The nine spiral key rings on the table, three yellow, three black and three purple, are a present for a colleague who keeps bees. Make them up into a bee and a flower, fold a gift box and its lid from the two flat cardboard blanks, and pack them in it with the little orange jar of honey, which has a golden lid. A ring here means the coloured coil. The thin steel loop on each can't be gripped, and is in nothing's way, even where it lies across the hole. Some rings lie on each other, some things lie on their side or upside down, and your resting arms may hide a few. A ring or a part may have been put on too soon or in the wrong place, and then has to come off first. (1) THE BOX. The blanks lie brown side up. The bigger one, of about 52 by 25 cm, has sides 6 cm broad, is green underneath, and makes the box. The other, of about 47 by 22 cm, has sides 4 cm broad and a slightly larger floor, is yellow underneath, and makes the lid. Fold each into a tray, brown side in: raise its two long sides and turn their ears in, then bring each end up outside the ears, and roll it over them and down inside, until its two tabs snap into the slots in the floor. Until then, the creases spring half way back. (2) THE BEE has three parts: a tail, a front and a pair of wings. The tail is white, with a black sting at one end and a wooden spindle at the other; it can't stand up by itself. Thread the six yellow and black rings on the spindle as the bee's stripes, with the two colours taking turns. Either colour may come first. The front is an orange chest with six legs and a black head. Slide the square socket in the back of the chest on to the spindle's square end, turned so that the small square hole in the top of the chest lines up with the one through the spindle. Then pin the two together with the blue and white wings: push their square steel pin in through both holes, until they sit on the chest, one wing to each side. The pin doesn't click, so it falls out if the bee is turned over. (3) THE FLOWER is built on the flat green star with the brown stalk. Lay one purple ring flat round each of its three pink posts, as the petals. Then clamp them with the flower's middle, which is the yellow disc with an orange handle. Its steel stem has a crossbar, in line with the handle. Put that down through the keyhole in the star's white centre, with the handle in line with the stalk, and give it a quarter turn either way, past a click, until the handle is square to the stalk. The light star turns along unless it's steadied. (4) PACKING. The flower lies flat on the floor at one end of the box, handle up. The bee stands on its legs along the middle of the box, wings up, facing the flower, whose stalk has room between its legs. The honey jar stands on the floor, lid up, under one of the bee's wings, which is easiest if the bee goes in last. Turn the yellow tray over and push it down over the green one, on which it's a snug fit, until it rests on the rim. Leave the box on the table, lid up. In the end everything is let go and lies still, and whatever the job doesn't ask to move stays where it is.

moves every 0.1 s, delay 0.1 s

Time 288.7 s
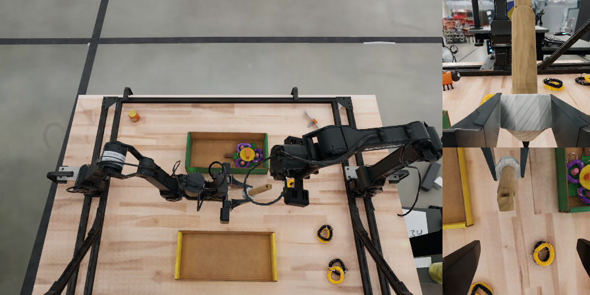C565 R544709322476597500512503599080 L521731317600504496496500400036

R516530508498504495500
R515532508498503495500
R514532508498503495500
R514533507498502495500
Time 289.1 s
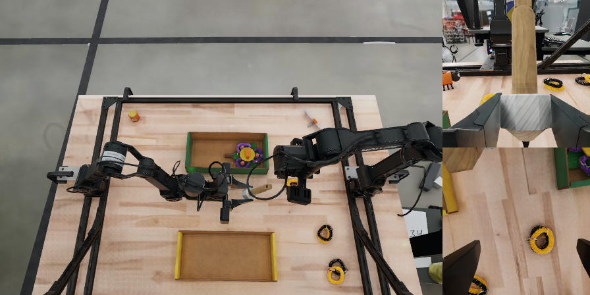C565 R550721325483599499517504598080 L521731317600504496496500400036

R513533507499503495500
R513533507499503495500
R513533507498503495500
R513531507498503496500
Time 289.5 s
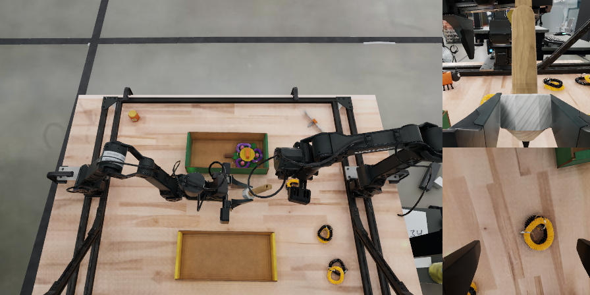C565 R556734328490599497522505597080 L521731317600504496496500400036

R508519504499501498500
R507515504500501497500
R507514504499501497500
R509515504499502497500
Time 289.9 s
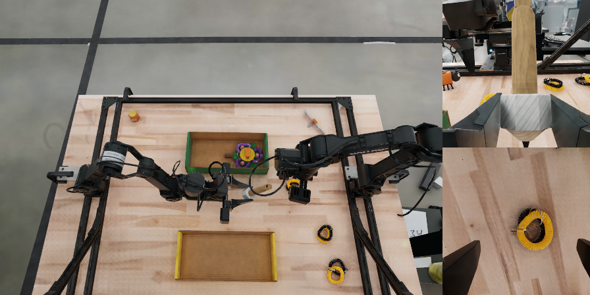C565 R559742330494600497524505597080 L521731317600504496496500400036

R507512503
R505509502500501498500
R504507503
R503506502499501499500
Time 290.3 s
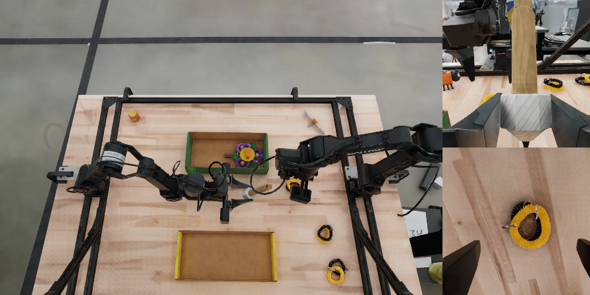C565 R562745331497600496526505597080 L521731317600504496496500400036

R503505501
R503505501500501499500
R503505501
R502505502500500499500
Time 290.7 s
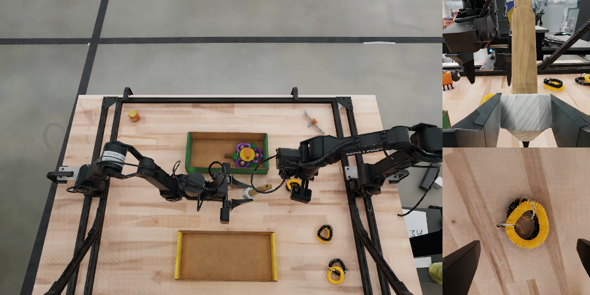C565 R563747331497600495527505596080 L521731317600504496496500400036

R501503501
R501502500
hold
hold
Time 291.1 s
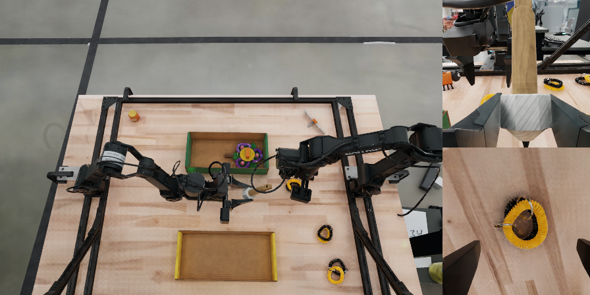C565 R563748331498600495527505596080 L521731317600504496496500400036

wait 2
R500506500502500499500
R499511499505501498500
R499514498507500498493
R500513498507500498493
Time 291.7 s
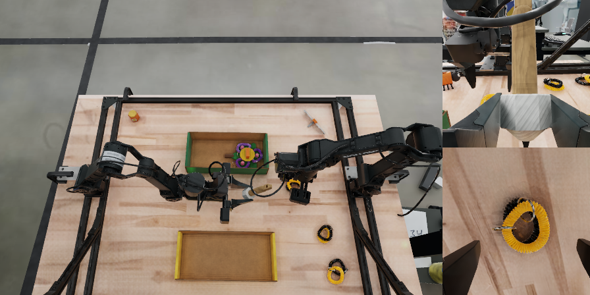C565 R563752331500600501527499596078 L521731317600504496496500400036

R500513500504500499495
R500513501
R500513501
R500513500
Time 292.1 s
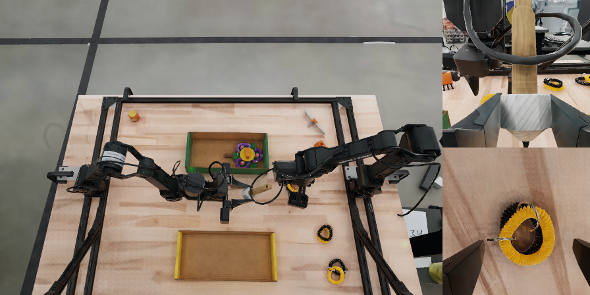C565 R563757331501600505527495596073 L521731317600504496496500400036

R500507500500500500460
R500502500500500500460
R500500500500500500460
R500500500500500500460
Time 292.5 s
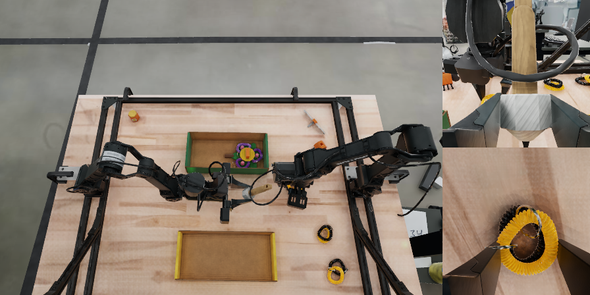C565 R563759331501600505527495596044 L521731317600504496496500400036

R500500500500500500460
R500500500500500500460
R500494500
R500488500
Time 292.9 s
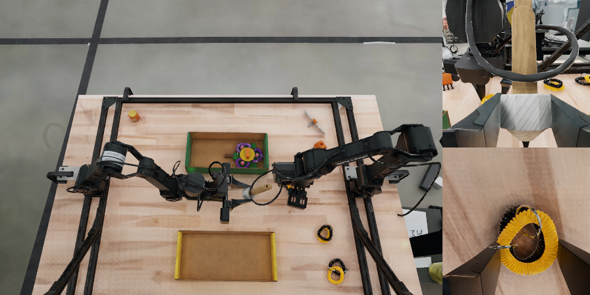C565 R563758331500600505527495596044 L521731317600504496496500400036

R499482500
R499480500
R499487500
R499496500
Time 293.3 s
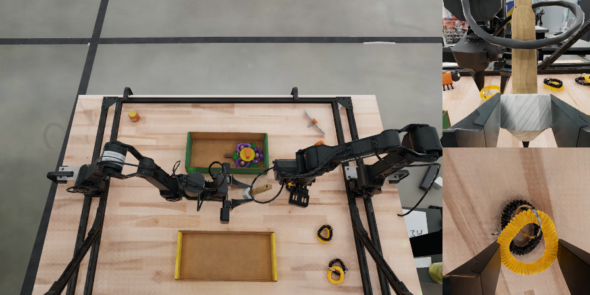C565 R563752331501600505527495596044 L521731317600504496496500400036

hold
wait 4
R490481496501498505490
R481463491501496511490
R475451488501495514490
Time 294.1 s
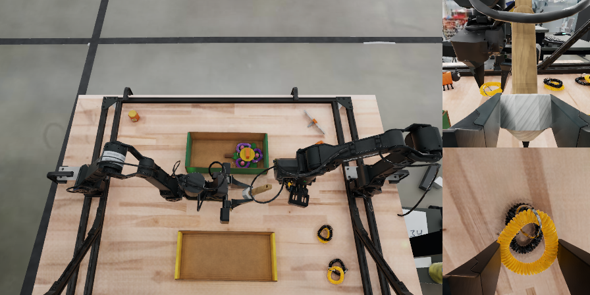C565 R559745329494600505524497597044 L521731317600504496496500400036

R477450488501495512490
R477449489502495512490
R478451489502495512490
R477450488501495513490
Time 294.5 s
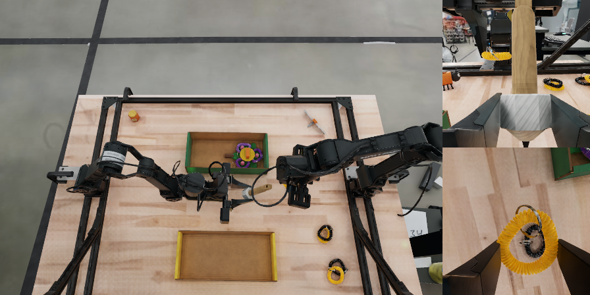C565 R550726324477597506518498598044 L521731317600504496496500400036

R476449488501495513490
R474454487502494515490
R473460487502493516490
R481478491501495512490
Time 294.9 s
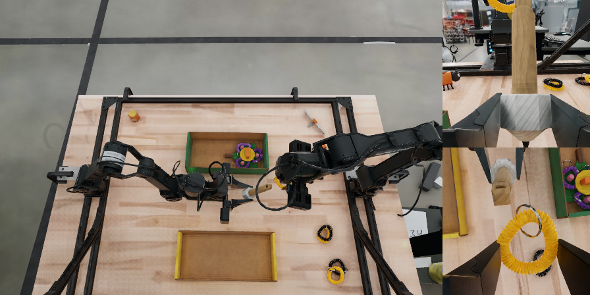C565 R540708319458591505510499600044 L521731317600504496496500400036

R490491495501497507490
R495500497501498503490
R495500497501498503490
R495499497500499504490
